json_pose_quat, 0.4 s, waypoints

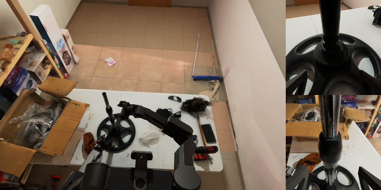R 461 192 430, 20 90 -38, 98 -21 2, 71. L 369 281 133, 88 -32 -35, -35 -94 0, 74. Camera -103 -7 1474, 56 2 -83, 6 -100 1
{"right": {"position": [0.461, 0.192, 0.430], "rotation": [0.342, -0.641, -0.527, -0.440], "gripper": 0.071}, "left": {"position": [0.369, 0.281, 0.133], "rotation": [0.099, 0.810, -0.146, 0.559], "gripper": 0.074}}

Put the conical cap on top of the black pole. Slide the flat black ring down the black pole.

{"right": {"position": [0.453, 0.172, 0.435], "rotation": [0.350, -0.640, -0.526, -0.438], "gripper": 0.072}, "left": {"position": [0.369, 0.281, 0.132], "gripper": 0.075}}
